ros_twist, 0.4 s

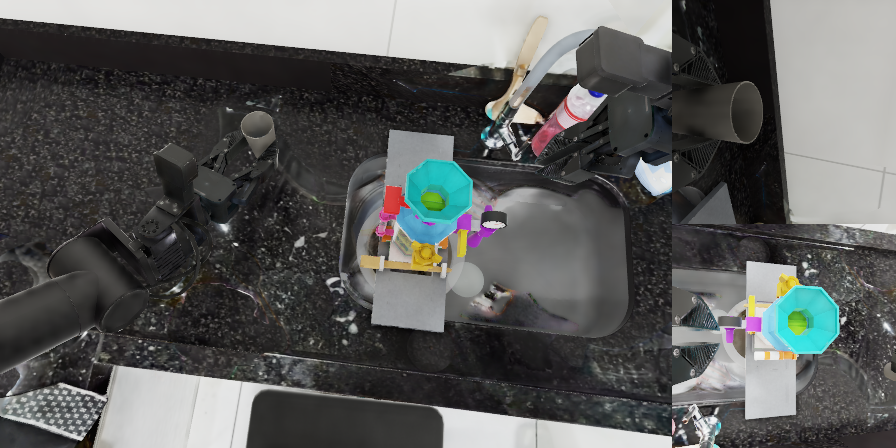R 451 -189 308, 0 34 -94, 100 0 0, 10. L 529 217 133, 86 -40 -31, -39 -92 9, 46. Camera 160 48 884, 31 4 -95, 12 -99 0

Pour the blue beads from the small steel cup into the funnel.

right_twist: {linear: {x: 0.000, y: 0.000, z: 0.000}, angular: {x: 0.00, y: 0.00, z: 0.00}}
right_gripper: {position: 0.010}
left_twist: {linear: {x: -0.073, y: -0.077, z: 0.053}, angular: {x: -0.09, y: 0.08, z: -0.41}}
left_gripper: {position: 0.028}
